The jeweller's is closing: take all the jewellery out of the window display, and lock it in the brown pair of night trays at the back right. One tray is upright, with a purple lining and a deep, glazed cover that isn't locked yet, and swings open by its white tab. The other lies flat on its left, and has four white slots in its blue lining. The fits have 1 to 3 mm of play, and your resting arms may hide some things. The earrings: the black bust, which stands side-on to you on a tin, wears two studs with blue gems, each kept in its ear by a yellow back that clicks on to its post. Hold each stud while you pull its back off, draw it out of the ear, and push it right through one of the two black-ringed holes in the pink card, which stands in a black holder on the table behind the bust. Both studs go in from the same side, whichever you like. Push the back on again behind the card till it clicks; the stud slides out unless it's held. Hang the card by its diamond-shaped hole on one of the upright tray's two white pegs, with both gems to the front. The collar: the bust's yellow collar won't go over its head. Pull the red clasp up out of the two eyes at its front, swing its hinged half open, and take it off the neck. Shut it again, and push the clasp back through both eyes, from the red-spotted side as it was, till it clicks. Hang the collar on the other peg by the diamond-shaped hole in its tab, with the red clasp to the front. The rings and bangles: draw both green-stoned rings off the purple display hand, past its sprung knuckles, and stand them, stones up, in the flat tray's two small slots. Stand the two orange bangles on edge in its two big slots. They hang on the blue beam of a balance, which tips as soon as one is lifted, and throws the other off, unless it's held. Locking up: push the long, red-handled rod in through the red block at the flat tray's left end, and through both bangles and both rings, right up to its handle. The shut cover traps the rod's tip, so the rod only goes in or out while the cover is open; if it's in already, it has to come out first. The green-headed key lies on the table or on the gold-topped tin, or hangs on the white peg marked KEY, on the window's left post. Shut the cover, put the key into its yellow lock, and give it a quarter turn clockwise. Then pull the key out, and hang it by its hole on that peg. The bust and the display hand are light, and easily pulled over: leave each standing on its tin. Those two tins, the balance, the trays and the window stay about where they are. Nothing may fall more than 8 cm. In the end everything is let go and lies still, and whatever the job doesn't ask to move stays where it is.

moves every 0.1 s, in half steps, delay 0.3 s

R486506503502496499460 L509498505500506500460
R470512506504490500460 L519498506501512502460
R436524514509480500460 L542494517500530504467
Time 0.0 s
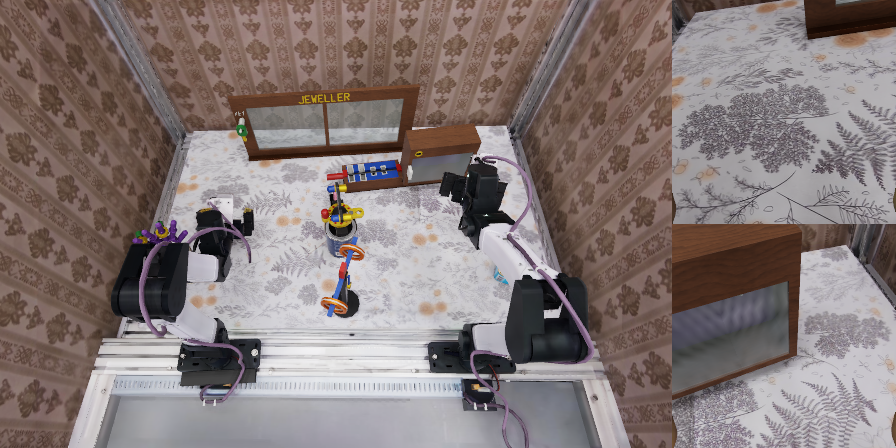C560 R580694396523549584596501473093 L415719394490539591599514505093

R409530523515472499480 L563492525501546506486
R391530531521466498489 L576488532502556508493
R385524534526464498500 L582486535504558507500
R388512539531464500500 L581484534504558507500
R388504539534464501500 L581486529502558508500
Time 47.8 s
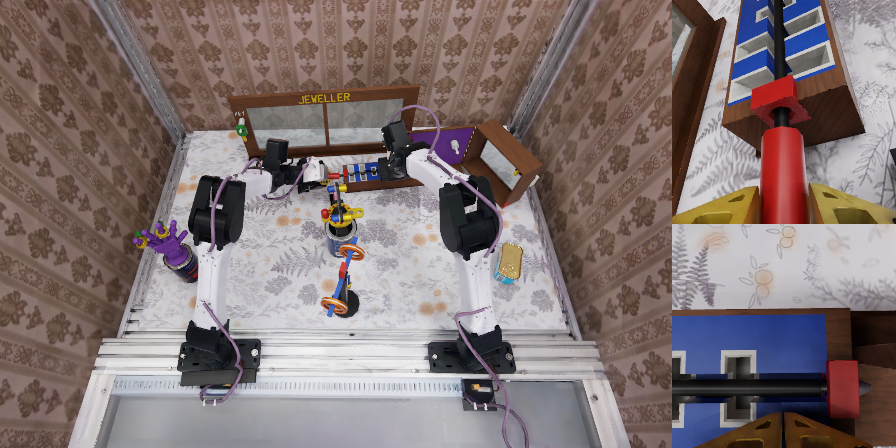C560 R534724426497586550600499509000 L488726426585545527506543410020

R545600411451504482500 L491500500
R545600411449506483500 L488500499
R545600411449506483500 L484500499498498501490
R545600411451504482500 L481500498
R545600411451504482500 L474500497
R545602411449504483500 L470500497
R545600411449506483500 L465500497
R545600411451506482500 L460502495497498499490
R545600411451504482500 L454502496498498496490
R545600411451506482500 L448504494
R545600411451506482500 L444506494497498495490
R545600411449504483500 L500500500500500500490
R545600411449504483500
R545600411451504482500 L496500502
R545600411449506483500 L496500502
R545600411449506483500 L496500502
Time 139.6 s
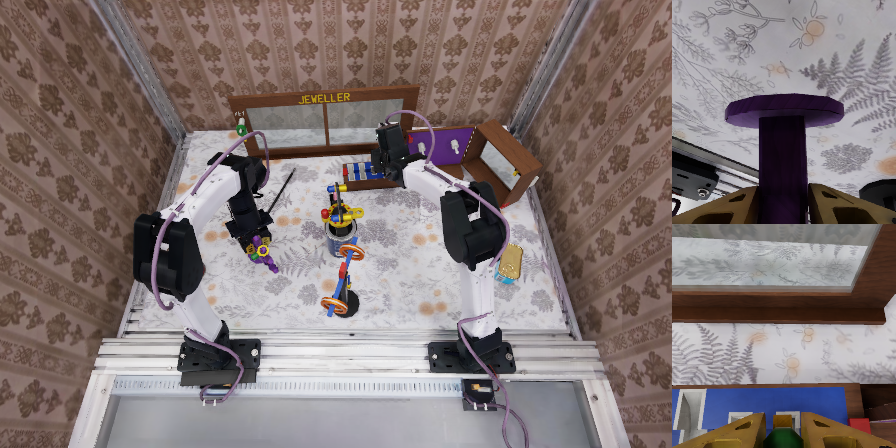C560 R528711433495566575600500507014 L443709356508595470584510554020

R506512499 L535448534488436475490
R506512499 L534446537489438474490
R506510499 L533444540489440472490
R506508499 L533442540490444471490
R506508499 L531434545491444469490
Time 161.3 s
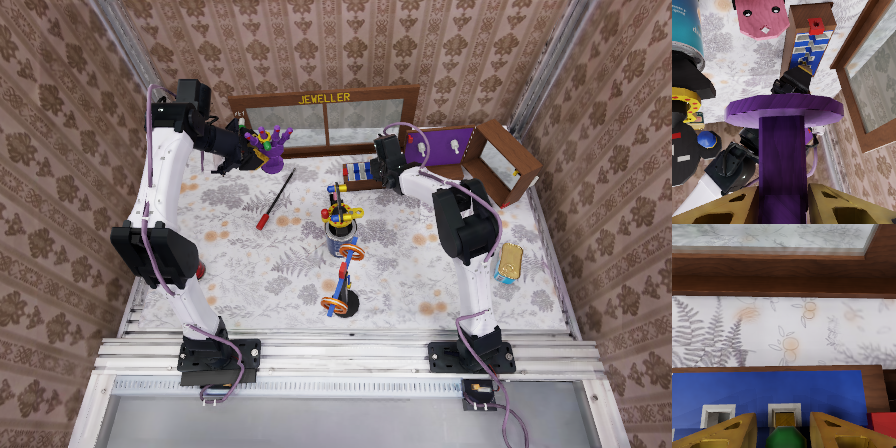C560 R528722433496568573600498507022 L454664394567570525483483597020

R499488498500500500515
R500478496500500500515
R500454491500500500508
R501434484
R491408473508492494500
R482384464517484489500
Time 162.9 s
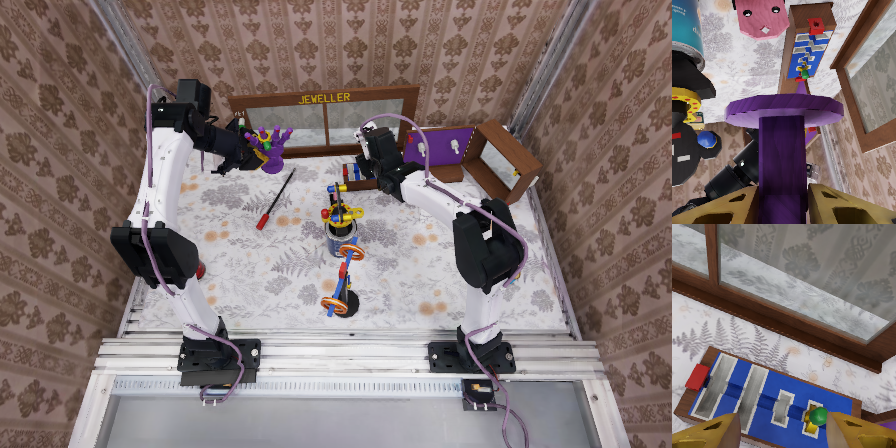C560 R516693420484555582589472535036 L454664394567570525483483597020

R468388449536464473500
R466390445536462473500
R458394442539462474500
R453394441541462475500
R449404441544462476500
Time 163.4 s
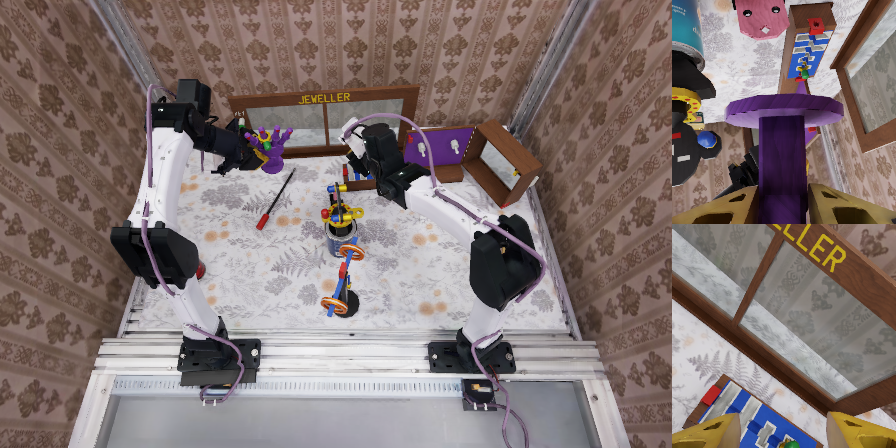C560 R508675413474542587573450546036 L454664394567570525483483597020

R449412441544464476500
R455426444545468478500
R457434448544472481500
R459440449545474482500
R457440450548476483500
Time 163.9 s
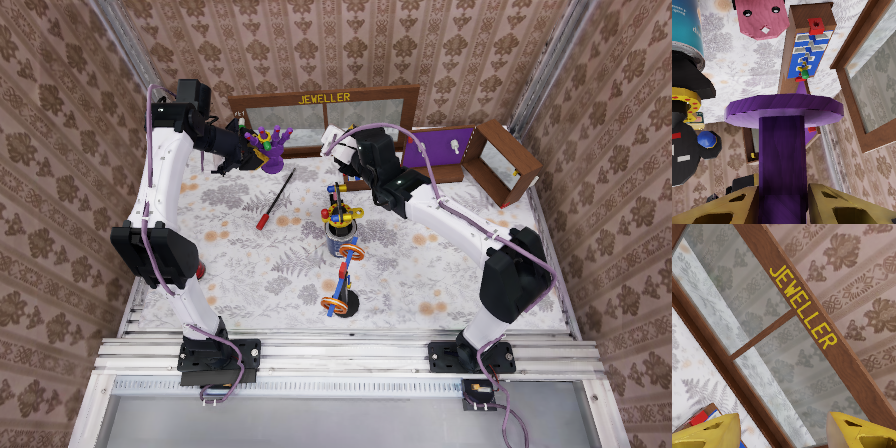C560 R498662404462530587552428547036 L454664394567570525483483597020

R457438448551476486500
R457438448554478487500
R457438448556478486500
R457438448556480488500
R457442448556480488500
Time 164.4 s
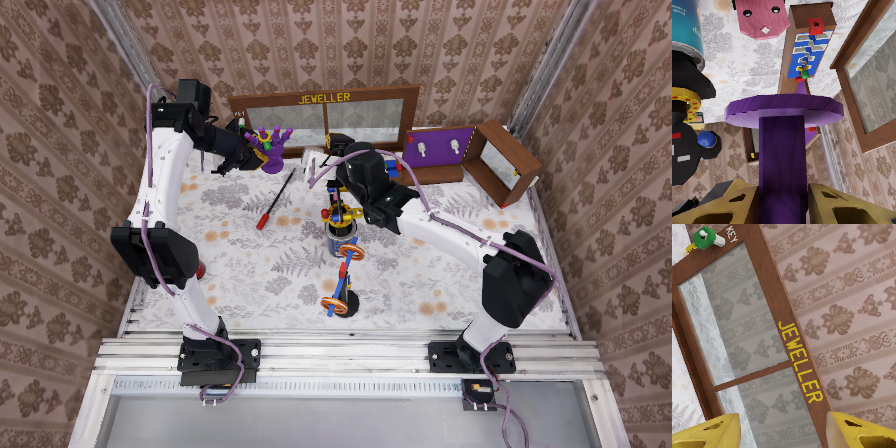C560 R486659396451519585531412537036 L454664394567570525483483597020

R456450450556480486500
R455460453553480485500
R455472458548482485500
R463484465539484488500
R468490467532486489500
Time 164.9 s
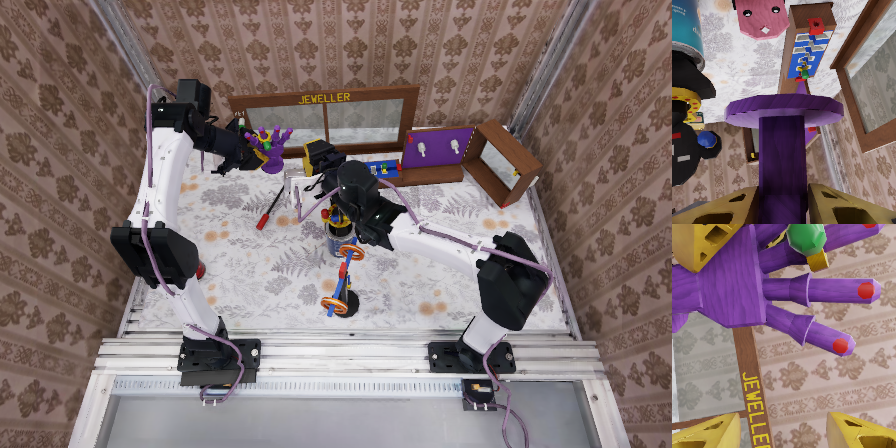C560 R476653388441500581516402512036 L454664394567570525483483597020

R473488469529486490500
R476488469526486494500
R480494472522486494500
R481496476520488495500
R487498478514490497500
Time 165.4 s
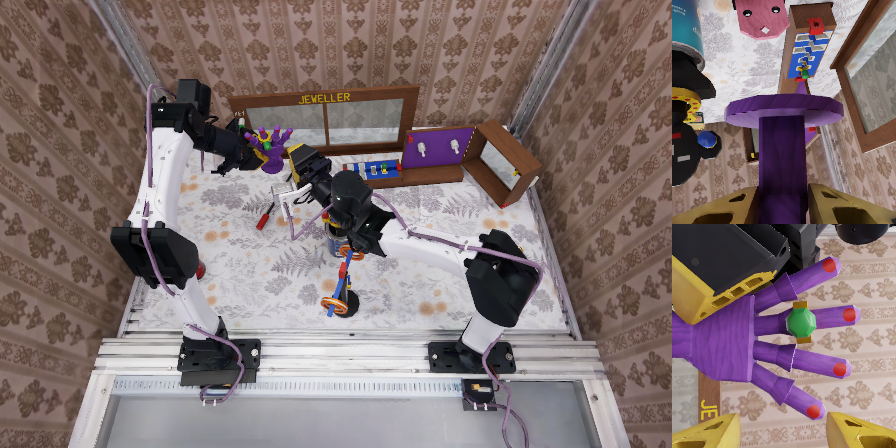C560 R469650383436490576506400493036 L454664394567570525483483597020

R486500476514490497500
R486500476514488497500
R486500476513488496500
R490502480510490497500
R493502481506490499500
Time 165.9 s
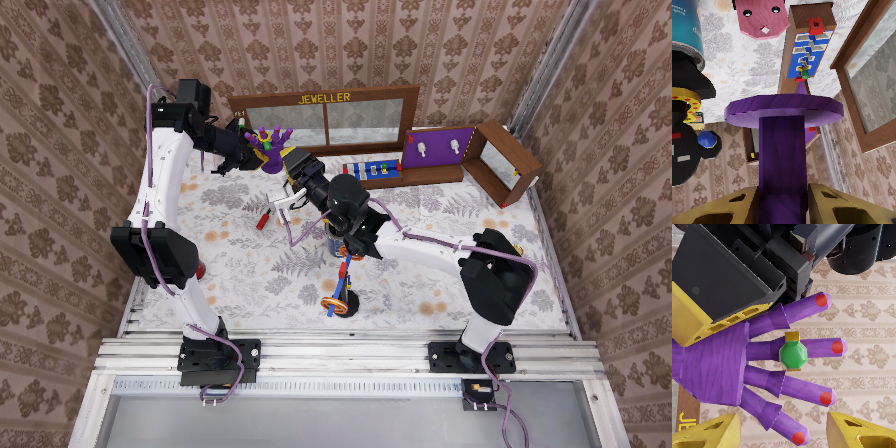C560 R466649381433486573503401484036 L454664394567570525483483597020

R495502485505492502500
R497502486505492502500
R497502486504492503500
R497502486504492503500
R497502486504492503500
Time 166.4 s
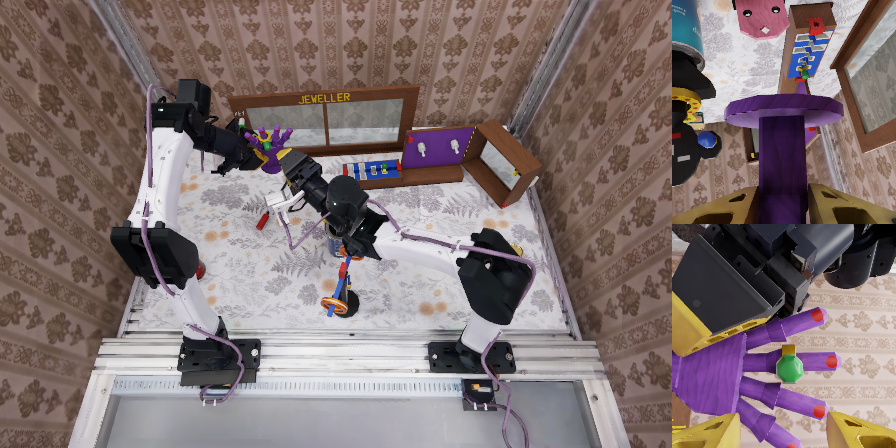C560 R465649380431485571501402480036 L454664394567570525483483597020

R498502487503492501500
R498504487503494501500
R500504487501494502500
R500502487501494502500
R500504487501494502500
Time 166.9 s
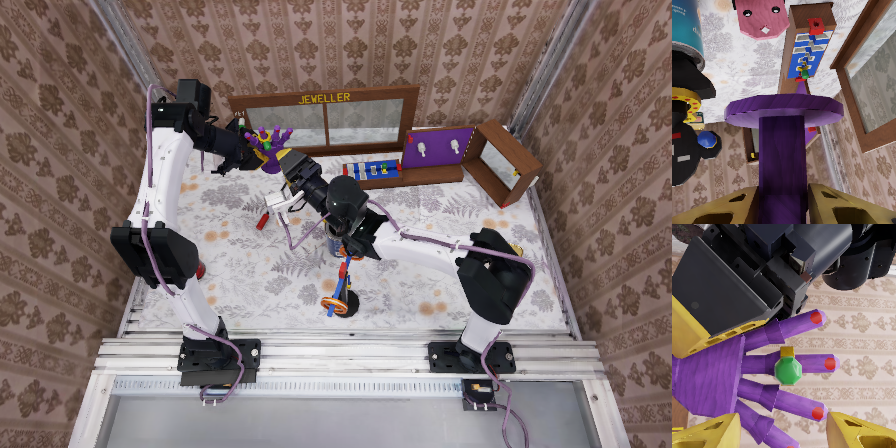C560 R464649380431485570501402480036 L454664394567570525483483597020

R500504487501494502500
R500502487501494502500
R500504487501494502500
R500504487501494502500
R501504488501494502500
R501504488501494502500
R501504488501494502500
R501504488501494502500
R501504488501494502500
R501500488502494504500
R502494490502496504500
R503488492
R502488495
R502488495
R502490495
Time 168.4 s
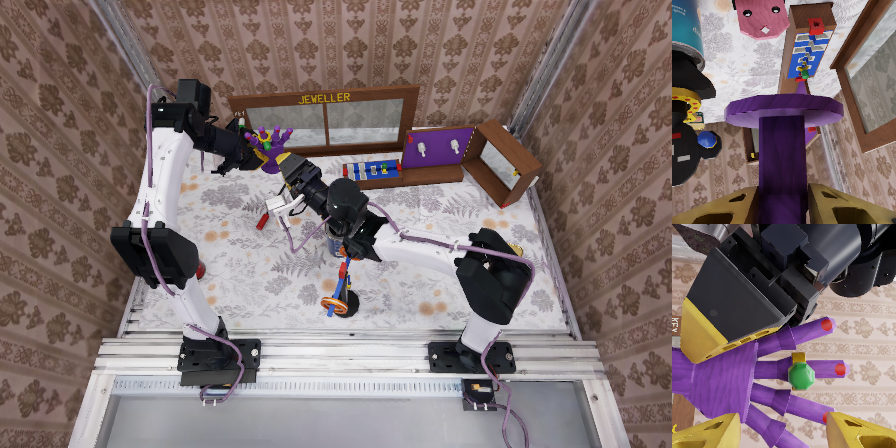C560 R464651379429485569500402480036 L454664394567570525483483597020

R502490495
R502490495
R502490495
R502490495
R503490496
R503492496
R503494496
R504494498
R504494498
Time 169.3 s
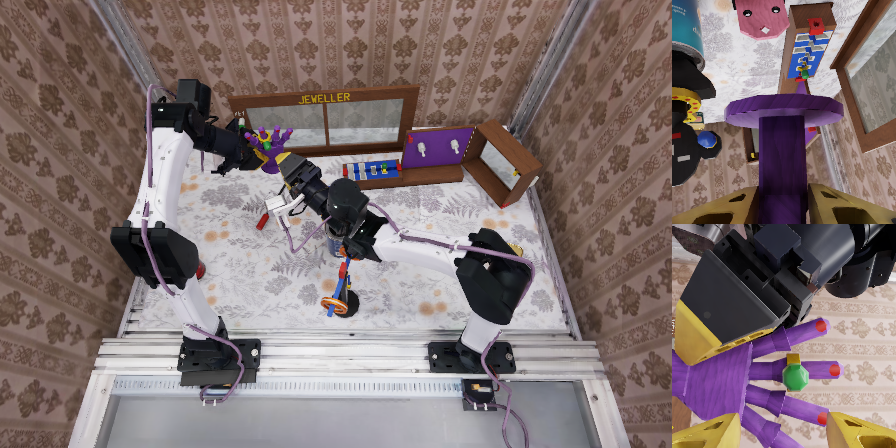C560 R464650379429484569501402479036 L454664394567570525483483597020

R504494498
R504494498
R504494498
R504494498
R504494498
R504492498
R504492498
R504492498
R504492498
R504492498
R504492498
R504492498
R504492498
R504492498
R502494499
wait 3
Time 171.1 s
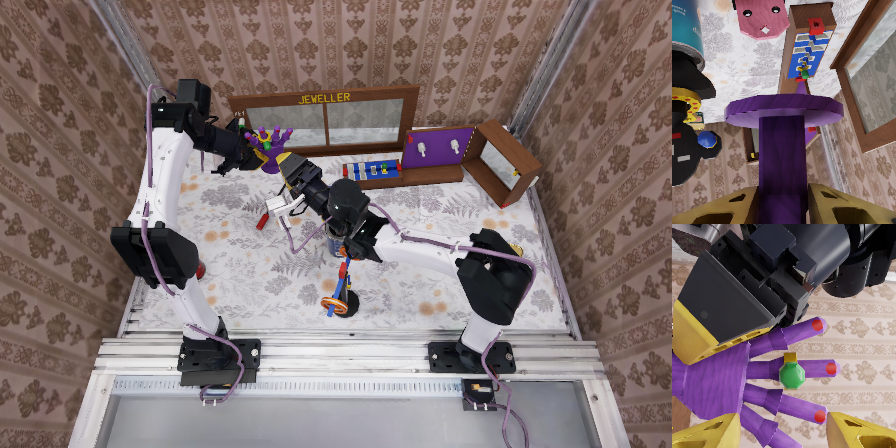C560 R464649378429484569502402479036 L454664394567570525483483597020

hold
R498500505
R498500510
R494496514499496498500
R490494521
R485492523501494497500
R484494530498496496500
R482508531496496493500
R477522534493496490500
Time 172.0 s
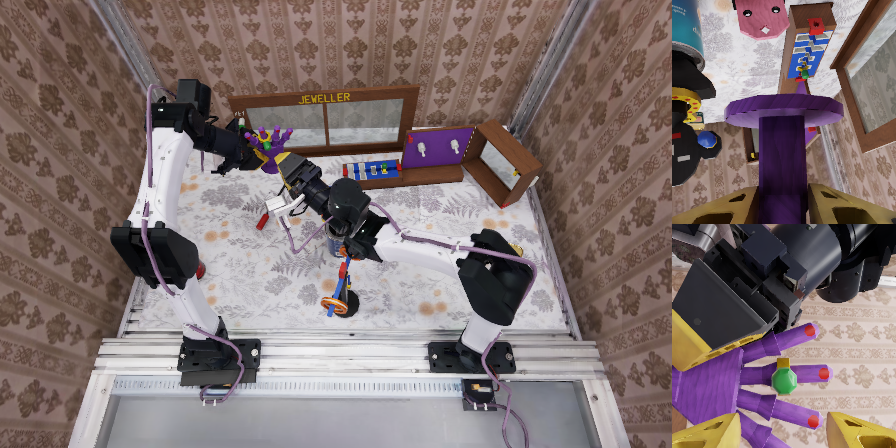C560 R464648378427482566504402478036 L454664394567570525483483597020

R473534536492496488500
R475536535491496487500
R478536533492498488500
R479532530492498488500
R483532529493500490500
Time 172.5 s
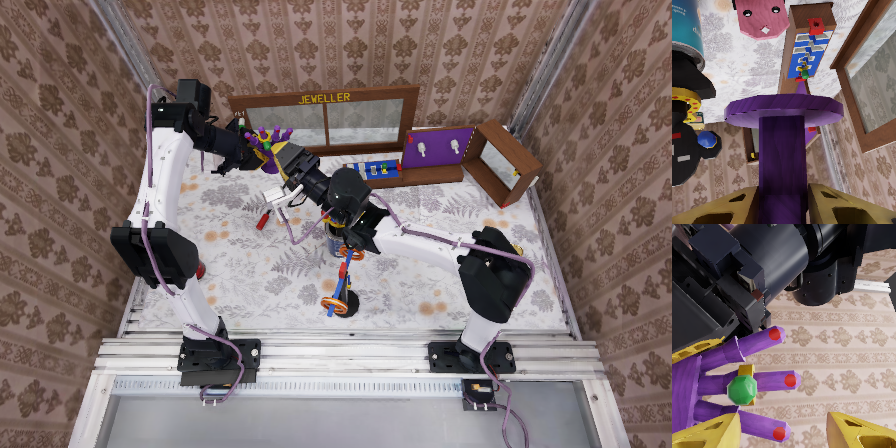C560 R462643379425480563506403477036 L454664394567570525483483597020

R485534528493500490500
R486534527493502490500
R486534527493502490500
R486534527494502492500
R486532527494502492500
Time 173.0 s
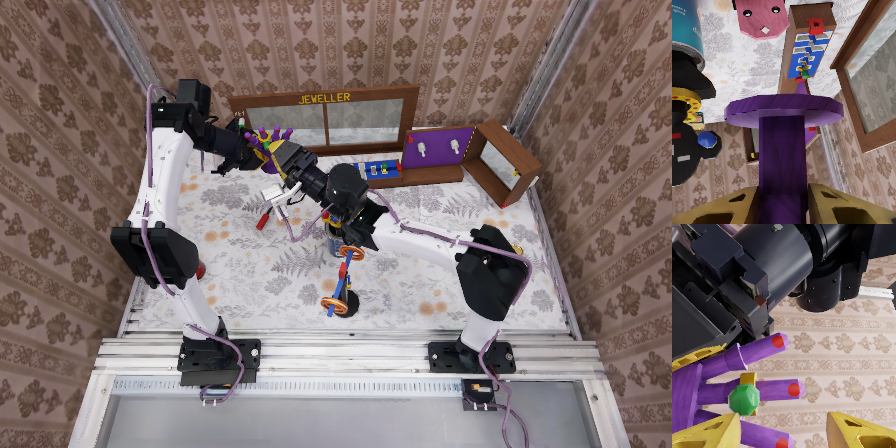C560 R461643380424481562506403477036 L454664394567570525483483597020

R486532527494502492500
R488530526494502492500
R489530528494504492500
R489530528494504492500
R489530528494504492500
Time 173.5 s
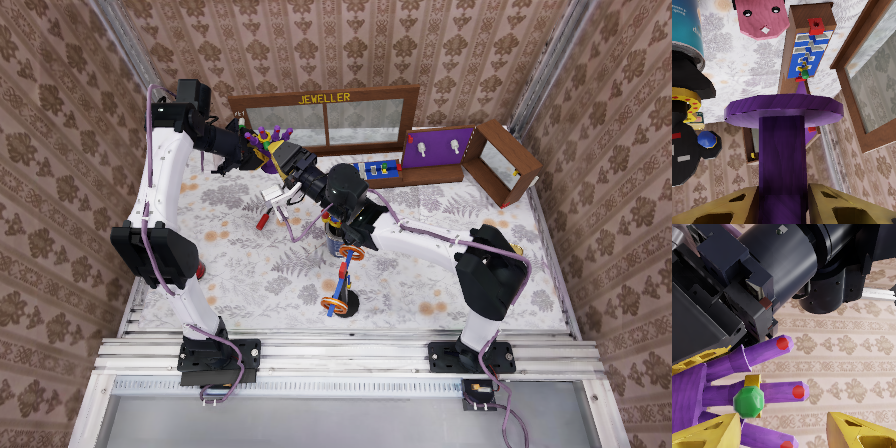C560 R461643380423481562505403477036 L454664394567570525483483597020

R489530528494504492500
R489530528494504492500
R491528522494502492500
R495520513496502495500
R498508505
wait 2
R497498504
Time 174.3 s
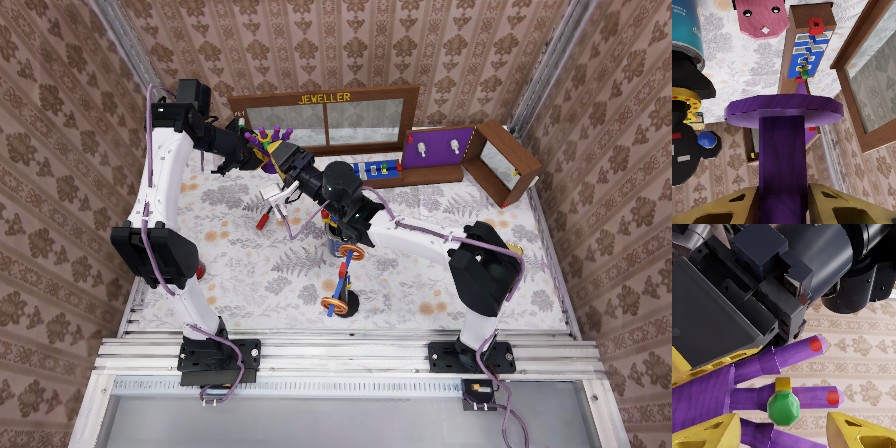C560 R459647383424486563502402480036 L454664394567570525483483597020

R493496508
R491496509
R489496510
R493500508
R495502504
R499502503
hold
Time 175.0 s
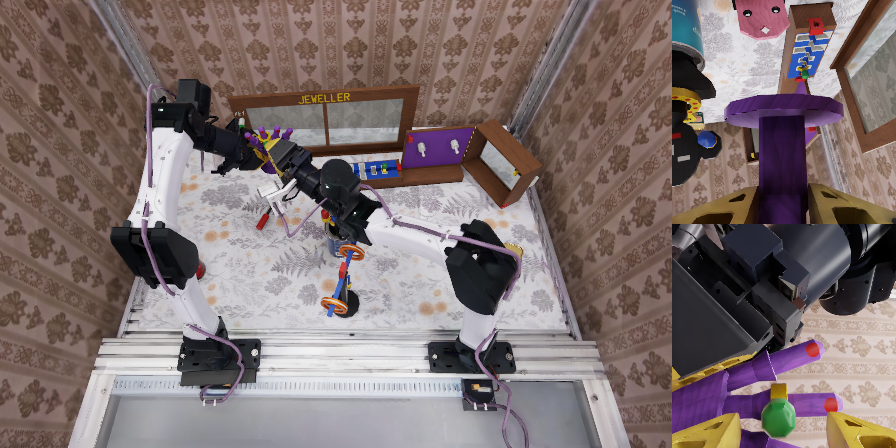C560 R458646384424485563502402479036 L454664394567570525483483597020

hold
R496502506
R492500511
R488500512
R488502512
R493504508
R496504506
R499502503
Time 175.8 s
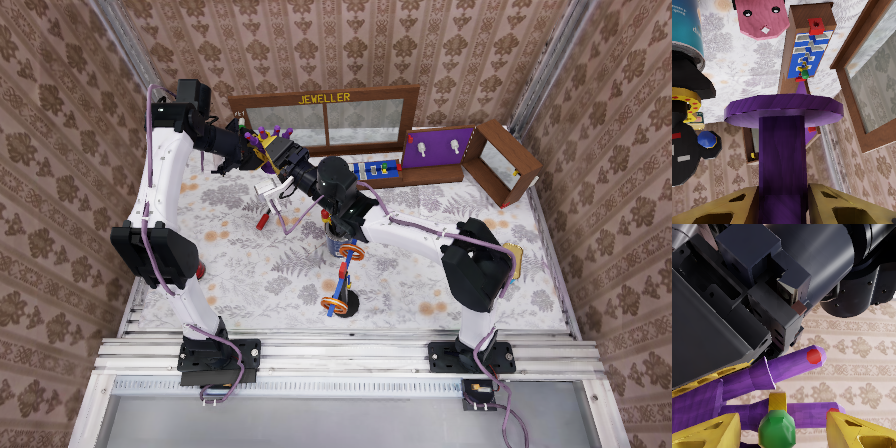C560 R457646386424485563502402479036 L454664394567570525483483597020

hold
hold
R499502503500500500463
R499500503500500500463
R499500503500500500485
R499500503500500500486
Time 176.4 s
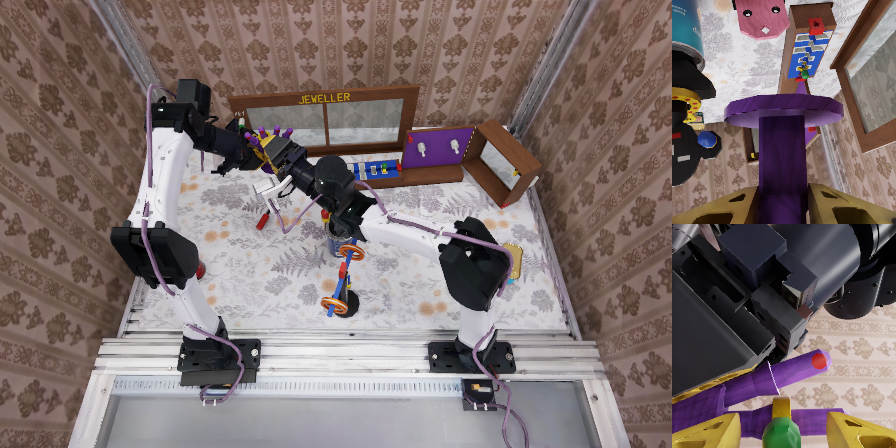C560 R456646386424485563502402480026 L454664394567570525483483597020

R501500502500500500486
R501502502500500500486
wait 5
R502500504 L502500499500502500490
R503500505500502500490 L503502496
R505498506 L504502494497504499490
R504490505501504502490 L503504492
R505482502504504503490 L502504490496502500490
R506470499505504506490 L501508493
R509460496506502508490 L498510492495502503490
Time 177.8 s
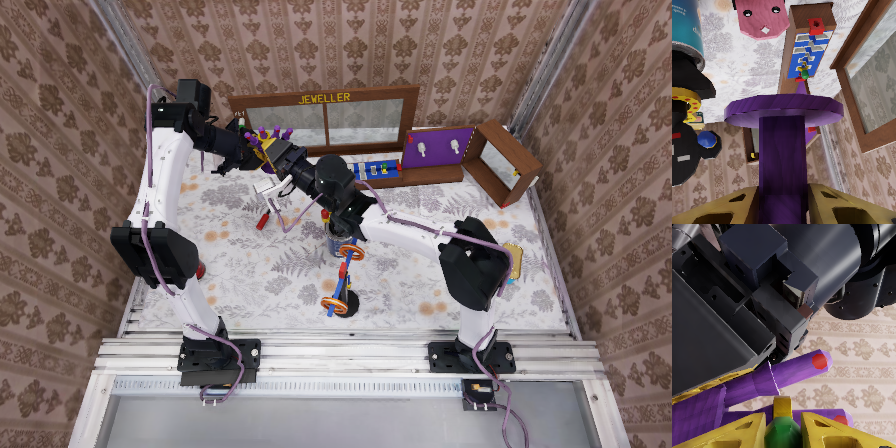C560 R456646387423486562502402480014 L454664394567570525482483597020

R509448491510502511490 L496512493495502503490
R510438488511502513490 L496514493493502504490
R511426486514502515490 L495516494494500505490
R514416482515502517490 L494520492492500506490
R514408480516502519490 L492522493490500507490
R517398476520502522490 L492524493490500507490
R519388475521502525490 L491526491489500510490
R523380475522502527490 L491528491489500510490
R523376475525502528490 L489530492489500510490
R524370472526502530490 L489530492487500511490
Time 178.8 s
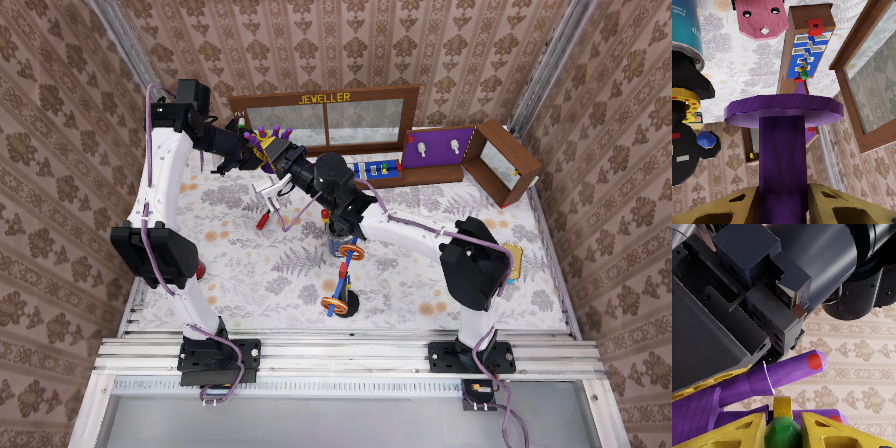C560 R456646387423486562502402480014 L454664394567570525482483597020

R526364472527502531490 L489532492487500511490
R528360471527502531490 L489534492487500511490
R528368471526502530490 L491532491487500511490
R529384472524502526490 L493532490489502510490
R529398472520502523490 L494530492488502508490
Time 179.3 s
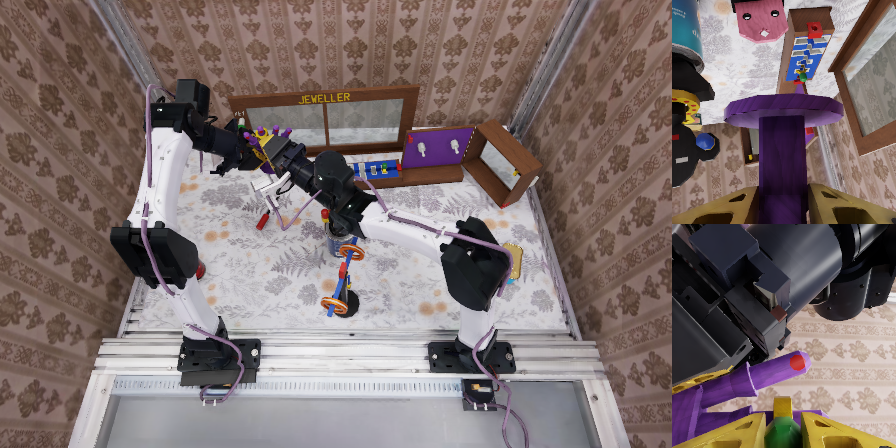C560 R455643386423484562503402479014 L454665394566571525481483597020

R527414473517502521490 L496528493490502507490
R523426475515502517490 L498524496492502506490
R524430477514502515490 L497524499494502505490
R524434477513502514490 L499522498493502504490
R523436478511502513490 L499522498493504504490
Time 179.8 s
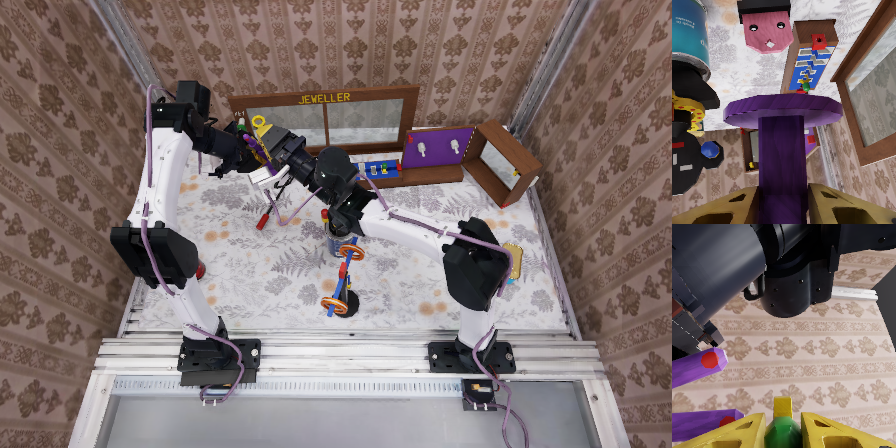C560 R456635385424475560510404473014 L453666393564573524481485597020

R522436476511502513490 L499522498493504504490
R522438476511502513490 L499520498495504503490
R522438476511502513490 L500520500495502503490
R523438478511502513490 L500520500495502503490
R523438478511502513490 L500520500495502503490
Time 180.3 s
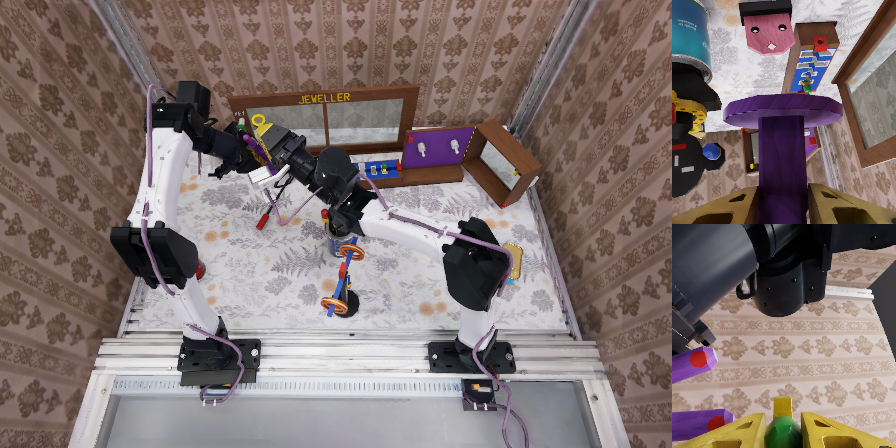C560 R456634385424474560511404473014 L452667393564574523481486597020

R523438478511502513490 L500520500495502503490
R522438476511502513490 L500518500495502503490
R523438478511502513490 L500518500495502503490
R523442480511504513490 L500518500495502503490
R521446483510504511490 L500518500495502503490
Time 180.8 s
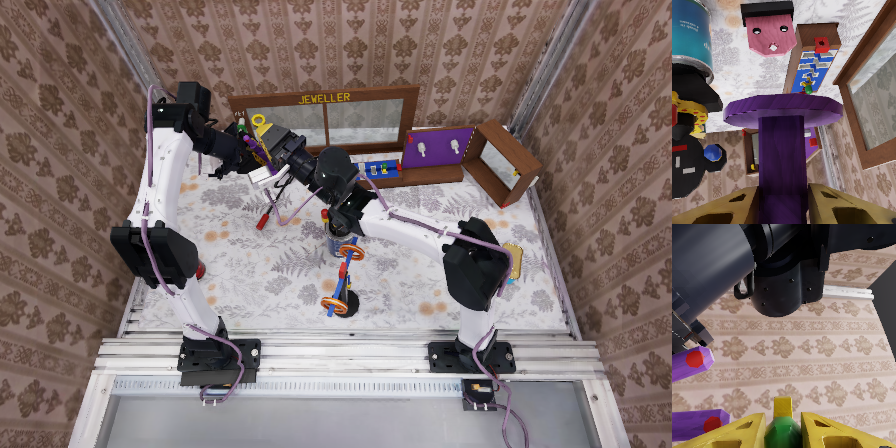C560 R456634385424474560511405472014 L452667393564574523481486597020

R519450484509504509490 L500518500495502503490
R519452484509504509490 L500516500495502503490
R519452484509504509490 L498516501
R519454484509504509490 L500514500
R519454484509504509490 L500510500
